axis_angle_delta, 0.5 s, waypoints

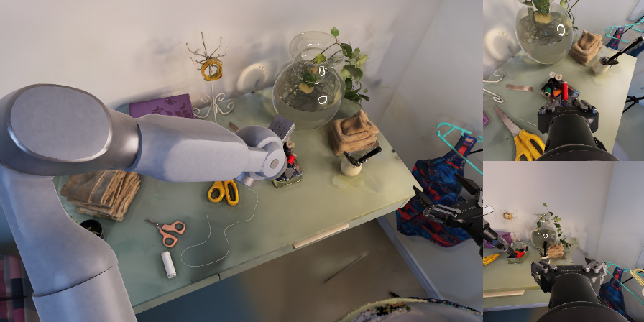R 422 -341 129, 93 26 -26, 27 -96 0, 102. L 513 -28 37, 40 -30 -87, -60 -80 0, 28. Camera 38 94 846, 52 -2 -85, -3 -100 0

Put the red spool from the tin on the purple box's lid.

left position: 0.5 -0.4 -0.9; rotation: 0.14 -0.42 0.90 0.1; gripper: 0.0
